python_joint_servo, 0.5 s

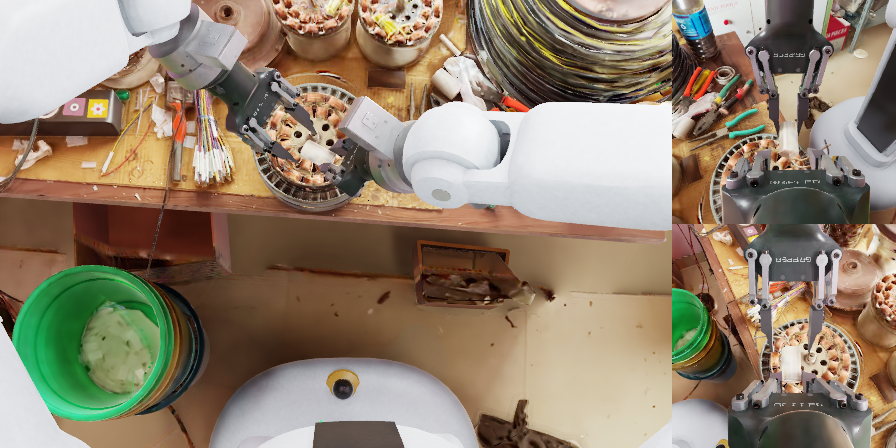R joints 25 56 -86 112 100 -35 20, 420 23 567, 25 42 -87, 86 -51 0, 23. L joints 143 62 -66 -77 -64 -21 56, 438 54 576, -32 -55 -77, -87 50 0, 45. Camera 142 16 1583, 19 0 -98, -2 -100 0
right.servo_j([0.435, 0.974, -1.505, 1.959, 1.754, -0.611, 0.356])
right.gripper.move(0.023)
left.servo_j([2.500, 1.079, -1.145, -1.337, -1.114, -0.369, 0.975])
left.gripper.move(0.045)

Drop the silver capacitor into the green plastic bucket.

right.servo_j([0.510, 1.008, -1.591, 1.958, 1.790, -0.550, 0.339])
right.gripper.move(0.000)
left.servo_j([2.519, 1.094, -1.147, -1.346, -1.104, -0.360, 0.942])
